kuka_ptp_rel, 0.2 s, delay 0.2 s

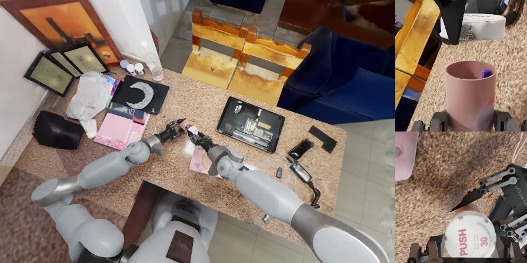R joints -125 -75 72 109 -12 -9 1, 494 132 116, 38 71 -59, -36 70 62, 55. L joints 68 -23 -8 -119 -3 21 11, 537 197 57, 81 -41 -42, -56 -33 -76, 48. Camera 322 36 916, 22 9 -97, 37 -93 0

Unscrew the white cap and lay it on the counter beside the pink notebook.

R: PTP_REL {A1 1.92, A2 -2.60, A3 0.34, A4 -4.48, A5 5.24, A6 9.19, A7 -6.02}
R: GRIP(14.5)
L: GRIP(4.8)
